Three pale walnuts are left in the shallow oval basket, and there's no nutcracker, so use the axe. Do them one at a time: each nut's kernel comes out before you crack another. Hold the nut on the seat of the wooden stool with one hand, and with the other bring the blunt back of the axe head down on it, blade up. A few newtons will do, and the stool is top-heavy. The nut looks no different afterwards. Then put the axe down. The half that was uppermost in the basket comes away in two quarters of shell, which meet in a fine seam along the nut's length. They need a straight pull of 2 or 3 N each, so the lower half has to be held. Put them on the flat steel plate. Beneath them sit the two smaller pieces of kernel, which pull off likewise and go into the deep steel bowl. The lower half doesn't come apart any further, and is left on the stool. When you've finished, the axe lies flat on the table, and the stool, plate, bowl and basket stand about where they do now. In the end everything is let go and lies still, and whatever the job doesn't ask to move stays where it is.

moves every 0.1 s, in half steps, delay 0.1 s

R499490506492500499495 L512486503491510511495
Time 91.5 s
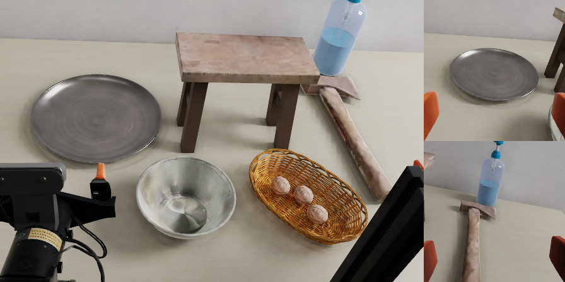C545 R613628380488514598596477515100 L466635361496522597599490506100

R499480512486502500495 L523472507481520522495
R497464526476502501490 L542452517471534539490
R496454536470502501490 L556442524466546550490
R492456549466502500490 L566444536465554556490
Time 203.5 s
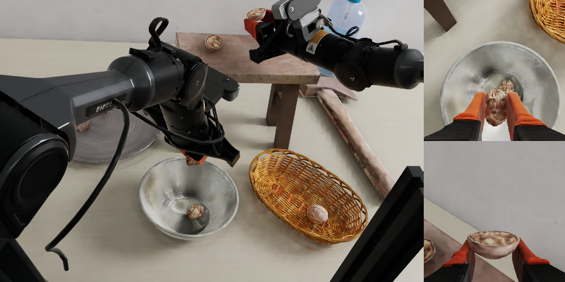C545 R535618444438523575574484566034 L514648380518595526582500443019

R482528480465514506500 L494632495481502522500
R486524484477508503500 L494606499490502513500
R489522489490504503500 L494586499495500509500
R493516495 L494564501497500506500
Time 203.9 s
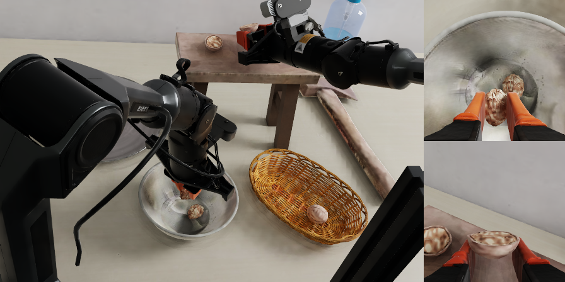C545 R533622441442534574578496563034 L513665379511597519582502443019

R492518497 L496552502
R492518499 L494538499
R492512499 L494530497
R492506499 L492520497
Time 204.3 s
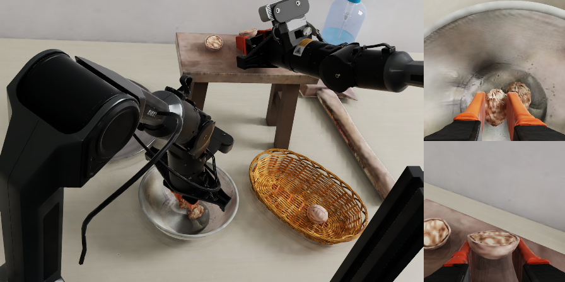C545 R533625441443535574579497562034 L513672380511597520582502443019

R492502499 L492516497
R492500499 L492514497
R492500499 L493514495
R492500499 L493514495
R492500499 L493514495
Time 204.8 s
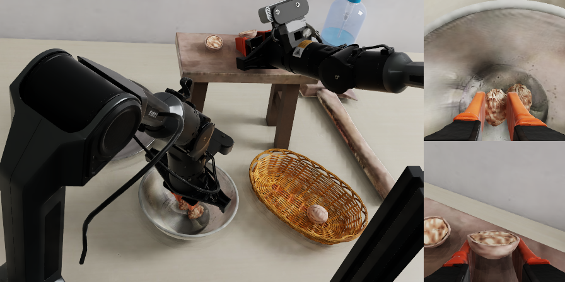C545 R533625441443535574579497562034 L514672380511597520582502443019

R494500499 L493512495
R496500500 L493514495
R496500500 L494510497
R498500498 L494508497
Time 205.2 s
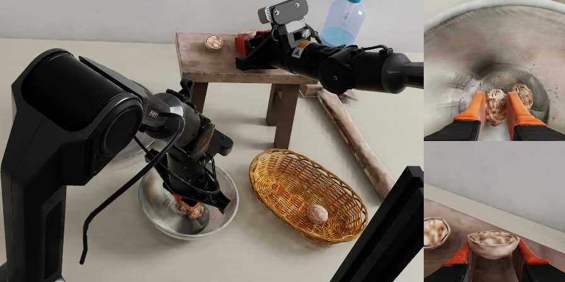C545 R532625441443534574579497562034 L513673380511598519582502443019

L494508497
L494508497
L494508497
L494508497
L494508497
L496506498
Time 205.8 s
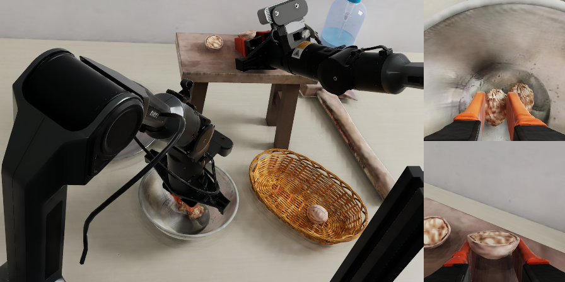C545 R532626441443534574578496562034 L513673380510598519582503443019

L496504498
hold
hold
R500498500500500500533 L498500498500500500525
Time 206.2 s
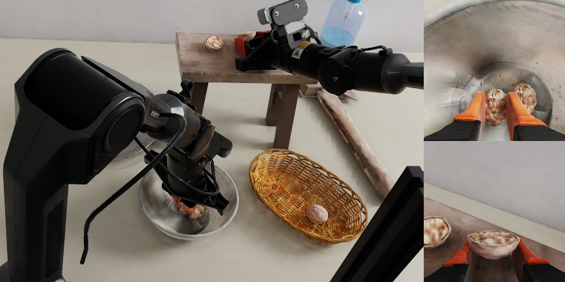C545 R532626441443534574578496562034 L513674380510598519582503443019

R500498500500500500533 L498500498500500500525
R500498500500500500521 L498500500500500500514
hold
R512470487 L498468496
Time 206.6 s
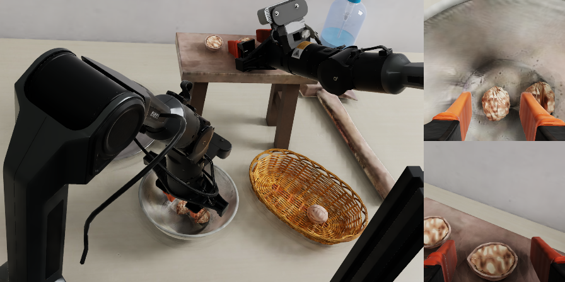C545 R532626441443534574578496562066 L512674379509598518582503443043

R521440474 L497438492
R555428480496508496500 L496400485500502500500
R582432491493514489500 L496376483500504500500
R619468516486524482500 L519384492500520500500
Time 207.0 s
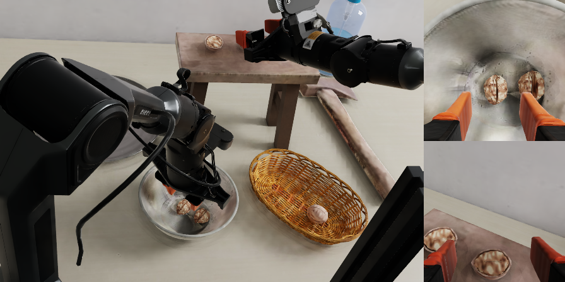C545 R538616438444535575580497560066 L512662378509598518582503443043

R645496537480530478500 L542402499500536500500
R669510539477536475500 L575434511500556500500
R681514533475538475500 L597456517498568498500
R682512509468532478500 L611478517498576498500
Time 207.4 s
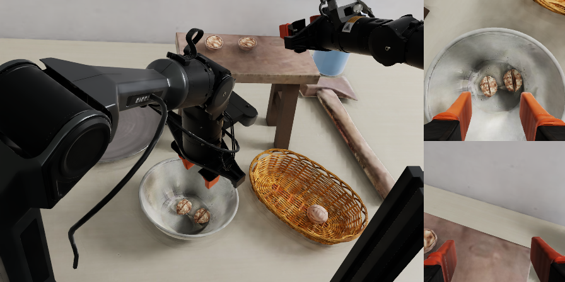C545 R559616443461548579588493548066 L519651379512598517568504427043

R678512488462524482500 L613488513498578496500
R651518465457512491500 L614492505498580496500
R624526450456504499500 L613494501501580494500
R590548454458500501500 L613496495501580492500
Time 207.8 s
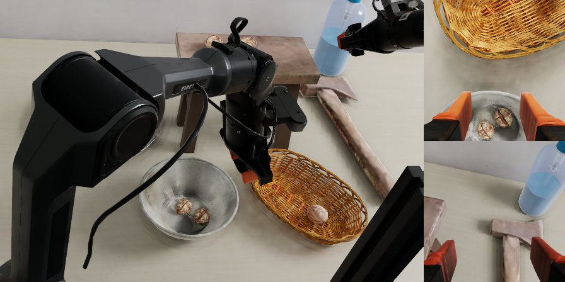C545 R590620441476568569593495537066 L540650383520598509525504403043

R565566461460500501500 L612498491503580490500
R540598482464504498500 L610500484503578490500
R527632497462508494500 L609502480503578488500
R517646506463512492500 L595502477503572488500
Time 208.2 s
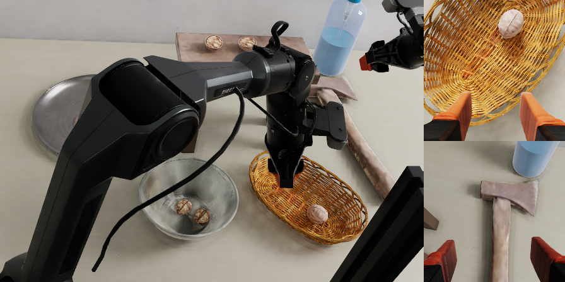C545 R598630437477579557593501536066 L556651384526597503487507401043

R515638512467514490500 L584502473503564488500
R513608514477514491500 L565498475501550490500
R509586513483510492500 L553496478501540492500
R507558511489508493500 L536494482499530494500
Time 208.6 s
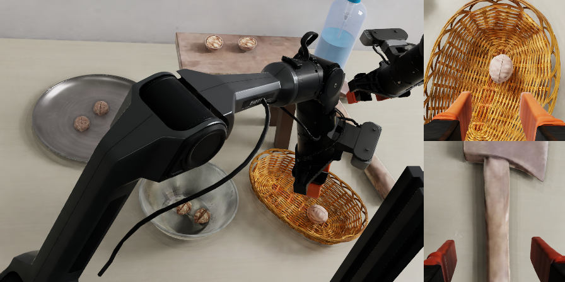C545 R600653438484589542596503528066 L570654380530595495453511412043

R505540511493506495500 L526494485499522494500
R503518508 L515492490498512496500
R503506506 L511490491498506496500
R504500504 L507488493
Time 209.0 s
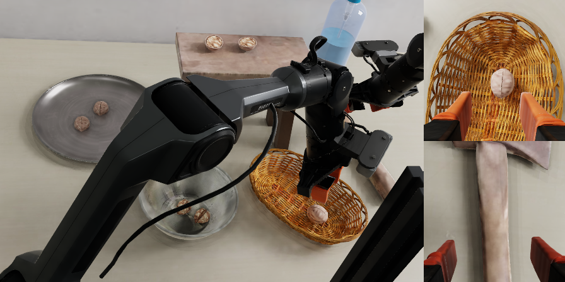C545 R600658439487591540596503526066 L573655380531595494447512416043

R504500504 L507488493
R504500504 L507486493
R504500504 L505488493
R502500504 L505488493
L505488493
L505488493
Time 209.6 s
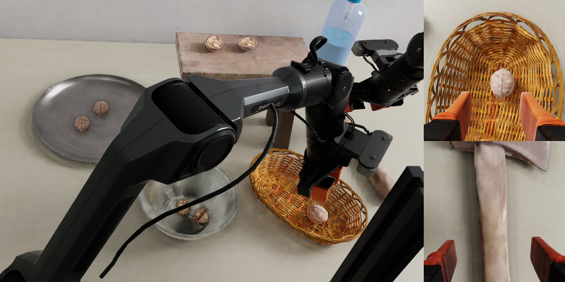C545 R601658440487591540597502526066 L573655380531595494447512416043

L505488493
L505488493
L505488493
L505488493
L505508493494506499500
L505528494492508501500
